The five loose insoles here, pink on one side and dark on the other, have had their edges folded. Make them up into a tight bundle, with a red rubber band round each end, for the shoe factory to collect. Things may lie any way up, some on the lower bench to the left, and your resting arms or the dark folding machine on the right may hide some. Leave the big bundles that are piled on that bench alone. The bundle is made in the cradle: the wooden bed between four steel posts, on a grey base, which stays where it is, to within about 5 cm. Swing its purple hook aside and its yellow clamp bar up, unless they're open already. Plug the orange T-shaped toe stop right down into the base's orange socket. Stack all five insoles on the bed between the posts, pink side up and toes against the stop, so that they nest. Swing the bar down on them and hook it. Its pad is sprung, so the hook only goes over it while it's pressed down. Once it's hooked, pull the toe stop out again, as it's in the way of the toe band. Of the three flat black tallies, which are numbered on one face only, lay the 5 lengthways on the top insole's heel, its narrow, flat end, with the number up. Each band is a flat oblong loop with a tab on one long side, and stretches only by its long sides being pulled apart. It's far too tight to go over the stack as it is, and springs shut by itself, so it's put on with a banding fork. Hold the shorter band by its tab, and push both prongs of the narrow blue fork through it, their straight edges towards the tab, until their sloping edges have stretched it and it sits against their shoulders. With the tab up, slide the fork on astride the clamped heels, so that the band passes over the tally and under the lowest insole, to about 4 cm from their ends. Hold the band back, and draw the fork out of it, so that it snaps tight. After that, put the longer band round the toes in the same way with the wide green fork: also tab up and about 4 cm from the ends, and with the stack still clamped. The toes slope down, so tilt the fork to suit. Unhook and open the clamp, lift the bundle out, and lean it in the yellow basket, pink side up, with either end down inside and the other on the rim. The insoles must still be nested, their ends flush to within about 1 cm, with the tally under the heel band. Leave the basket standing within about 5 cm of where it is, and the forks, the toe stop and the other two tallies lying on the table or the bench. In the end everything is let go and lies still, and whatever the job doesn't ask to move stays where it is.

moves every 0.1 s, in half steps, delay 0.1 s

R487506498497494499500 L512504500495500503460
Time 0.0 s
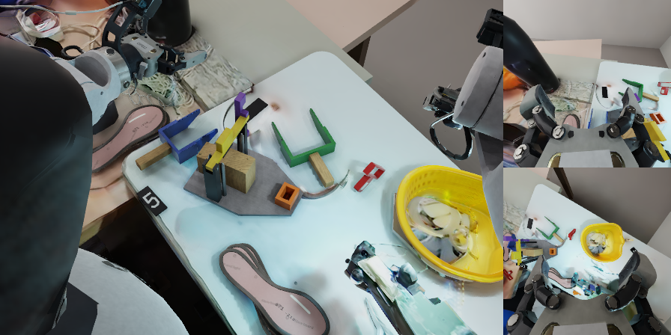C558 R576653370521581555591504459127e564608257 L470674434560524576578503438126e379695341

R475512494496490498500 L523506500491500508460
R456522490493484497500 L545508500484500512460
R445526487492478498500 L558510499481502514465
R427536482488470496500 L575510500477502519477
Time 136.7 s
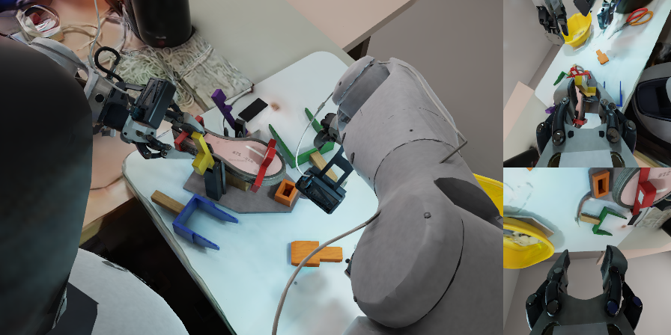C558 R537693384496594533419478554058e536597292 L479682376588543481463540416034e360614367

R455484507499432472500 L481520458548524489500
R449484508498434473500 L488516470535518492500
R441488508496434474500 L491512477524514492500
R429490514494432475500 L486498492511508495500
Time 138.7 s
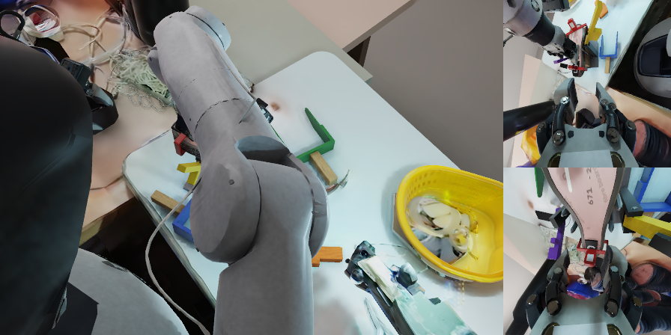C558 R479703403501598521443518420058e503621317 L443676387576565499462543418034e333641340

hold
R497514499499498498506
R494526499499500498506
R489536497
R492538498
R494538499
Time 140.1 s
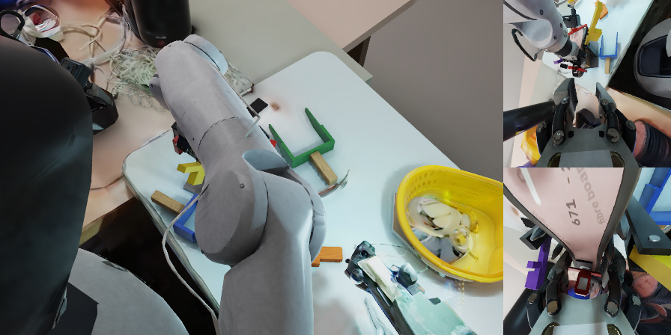C558 R478716403502598520443518420054e503630319 L443676387577564499462543418034e333641340

R500500500500500500460
R499500498500500500460
hold
R499490498
R499478498
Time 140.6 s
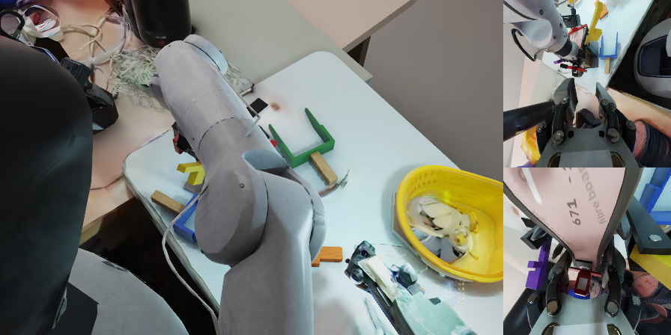C558 R478716403502598521443518420053e503629319 L443676387577564499462543418034e333641340

R499466498e512488497
R501460502e512486497
R499448503
R499438503
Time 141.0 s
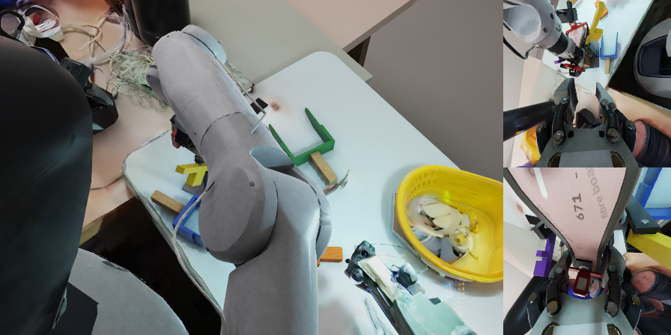C558 R477709403502598520443517420052e505626318 L443676387577564499462543418034e333641340

R508436502
R513442499
R535456488503506501490
R548466479503508501490
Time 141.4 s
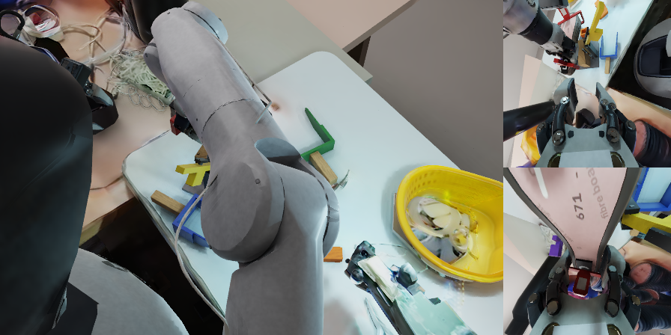C558 R479700402502598520442518420052e507621316 L443676387577564499462543418034e333641340

R570470473503514501490
R581470471506520501490
R597478478509530504490e577462461
R605484484510538505490e573472462
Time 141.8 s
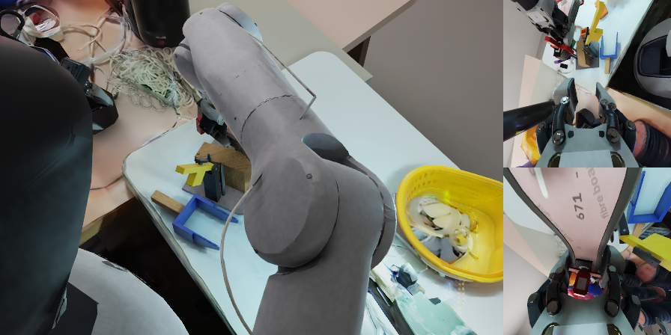C558 R493695397504597523433519429052e518612311 L443676387577564499462543418034e333641340

R611490493510546505490
R612492499512550504490
R617496503515552505490
R617496503515552505490
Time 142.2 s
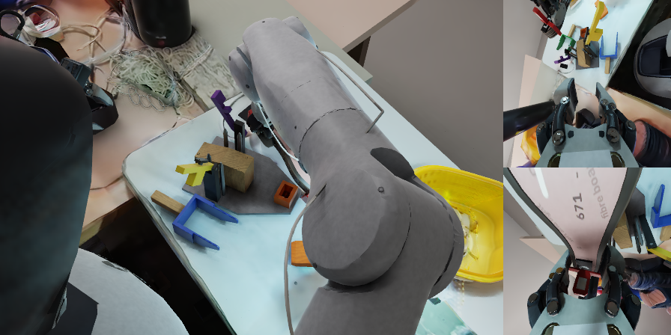C558 R515693397509595529413521456052e530609305 L443676387577564499462543418034e333641340

R616496501513552506490
R615496499513550506490
R616500497513548506490e526498481
R619500494512546504490e523498484
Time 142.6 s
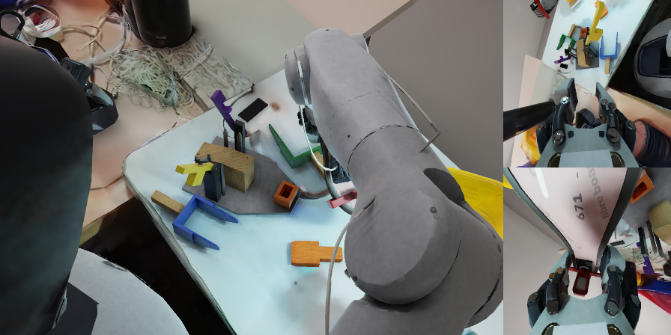C558 R537693397516593534402520492052e538609300 L443676387577564499462543418034e333641340

R623496490511544503490
R622494488511542503490
R617500484509538504490
R615502480509536504490
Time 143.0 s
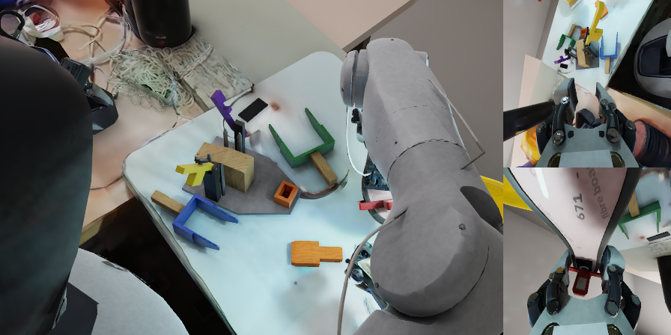C558 R560693394524591534404516522052e544610297 L443676387577564499462543418034e333641340

R617502477509534504490
R616502475509530504490e522510486
R612502475508528502490e517510489
R609502475507528500490
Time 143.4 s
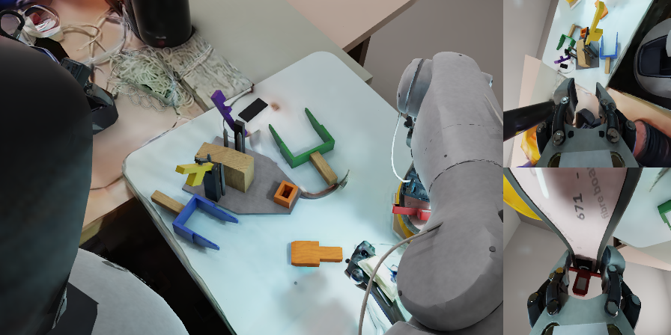C558 R585694389529590534412512546052e550614294 L443676387577564499462543418034e333641340

R587512481506524501490
R568526484506518501490
R540544489503510501490
R528554492501508502490
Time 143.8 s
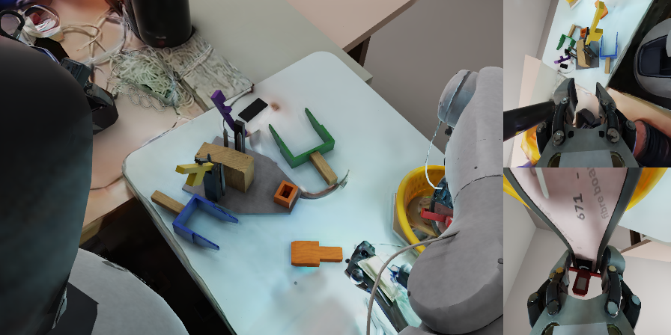C558 R597698387532589533418509556052e552618294 L443676387577564499462543418034e333641340

R512548497
R506538499
R503518501
R504504500e495494503
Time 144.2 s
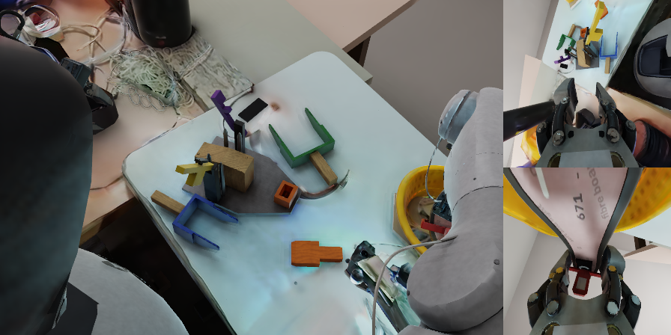C558 R599707386532589532419509558052e553623295 L443676387577564499462543418034e333641340

R506496501e494490501
R507492500
R504490502
R502492503
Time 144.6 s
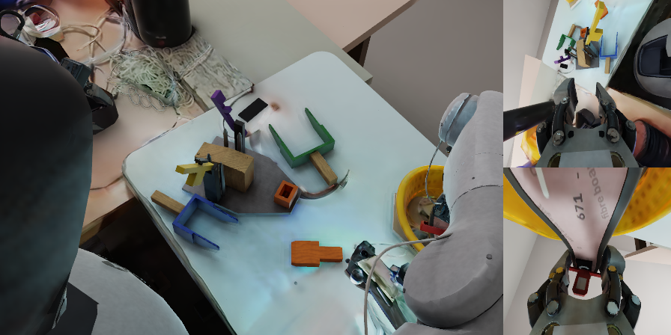C558 R600708385532589532419508558052e553623296 L443676387577564499462543418034e333641340

R501494502
R501496502
R501496502
R501496502
R501496502
R501496502
R501496502
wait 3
R500504500499498494490
R502510499495498489490
R499510498495498492490
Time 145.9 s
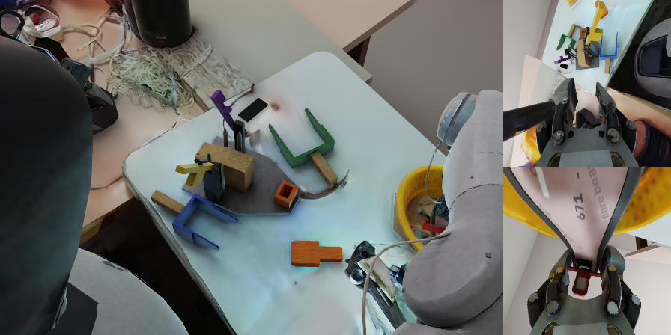C558 R600708386536588531419512558052e552623296 L443676387577564499462543418034e333641340

R498512501496498493490
R502516499497498492490
R499516498497498495490
R500516496
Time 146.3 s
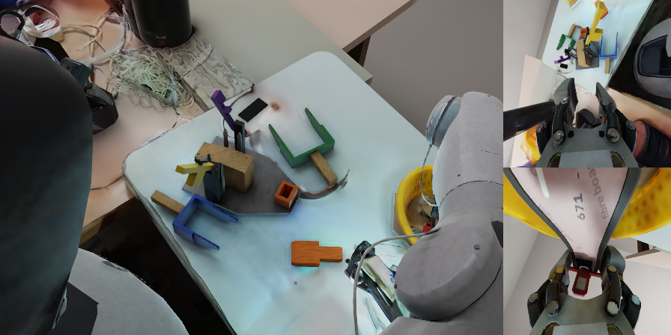C558 R600709386539587530419516557052e551623297 L443676387577564499462543418034e333641340

R499516498
R502512499e492502510
R502514499e490502511
R501516497
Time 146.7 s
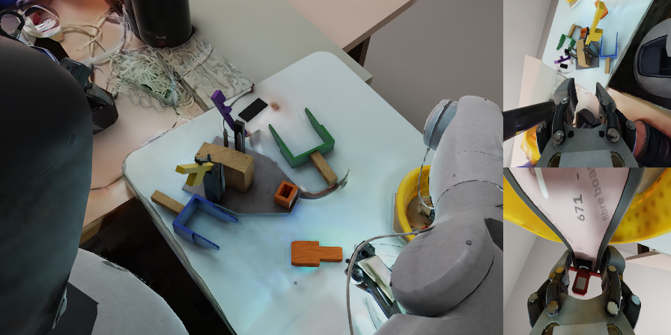C558 R600711386539587530419517557051e550624298 L443676387577564499462543418034e333641340

R501516497
R498514497
R498510497
R498508497
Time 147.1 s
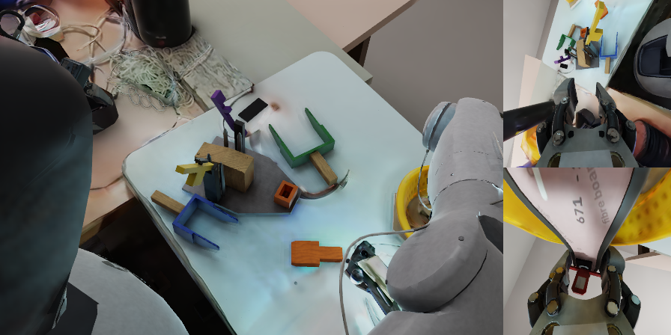C558 R601712386540587530419517556051e550624299 L443676387577564499462543418034e333641340

R498508497
R498508497
R498508497
R498508497
R500500500
R500500500
hold
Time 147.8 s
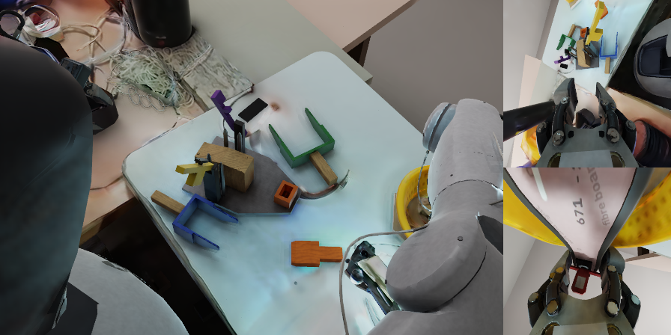C558 R601713386539587530419517556050e550625299 L443676387577564499462543418034e333641340

hold
R501498502502500499520
R501498502502500499520
R500498500500500500517
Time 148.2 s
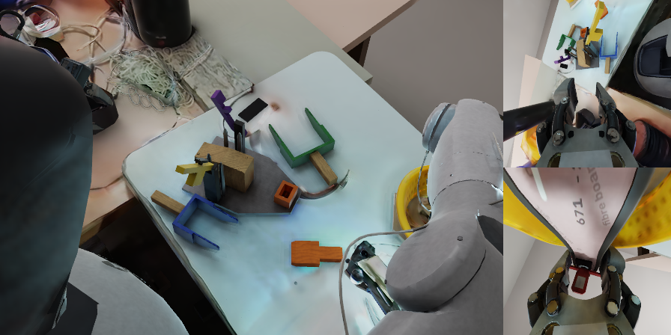C558 R600713386539587530419517556059e550625299 L443676387577564499462543418034e333641340

hold
R499486494
R498472489
R496454482
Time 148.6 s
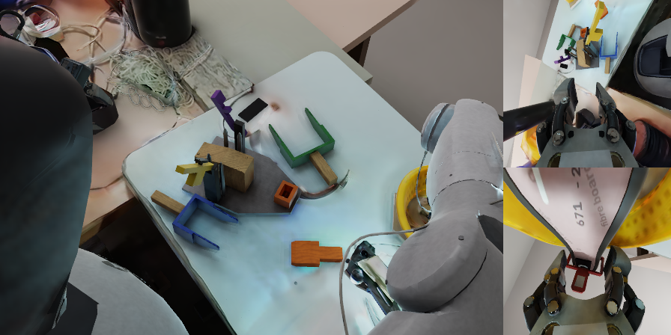C558 R599712385539587529419517556069e550622298 L443676387577564499462543418034e333641340

R497444476
R494436475
R493434474e489438471
R492434476e486440473
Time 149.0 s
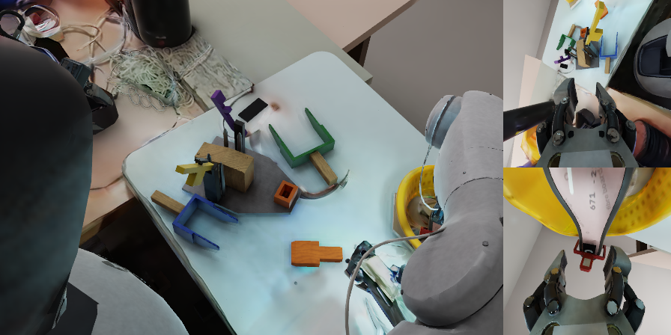C558 R598703381539587529419517556069e550614293 L443676387577564499462543418034e333641340

R493432478
R492444484
R494456487
R499478491
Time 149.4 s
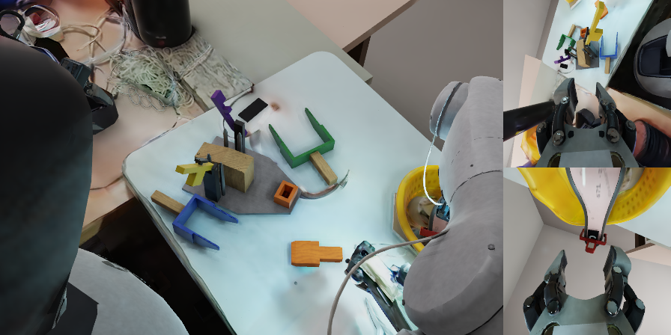C558 R596691377539587530419517556069e548605289 L443676387577564499462543418034e333641340

R500490496
R501498497
R503496498
R503496498
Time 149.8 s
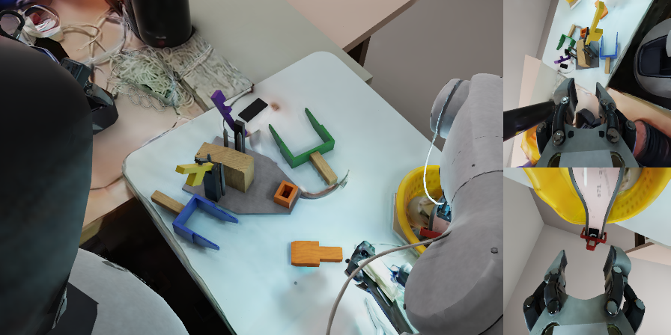C558 R596690376539587530419517556069e548604288 L443676387577564499462543418034e333641340

R504496500
R503496501
R502496499
R502496499
R502496499
R502496499
R502496499
R502498499
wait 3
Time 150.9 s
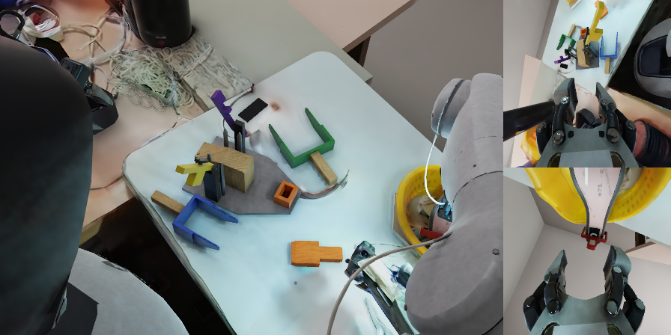C558 R596689376539587530419517556069e548604287 L443676387577564499462543418034e333641340

hold
hold
hold
hold
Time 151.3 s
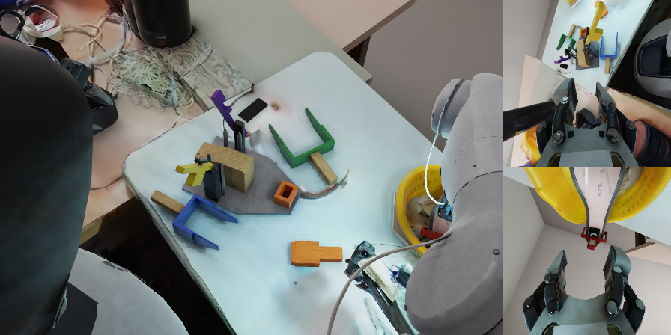C558 R596689376539587530419517556069e548604287 L443676387577564499462543418034e333641340

hold
hold
hold
hold
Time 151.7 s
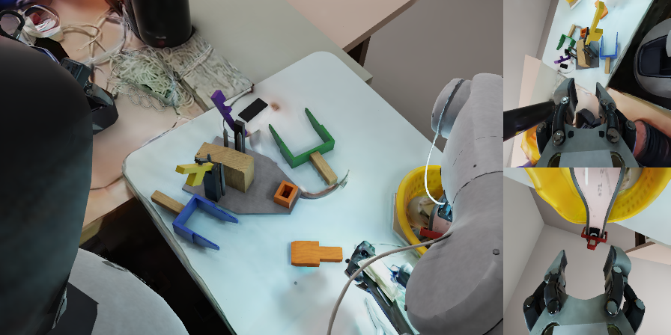C558 R596689376539587530419517556069e548604287 L443676387577564499462543418034e333641340

done
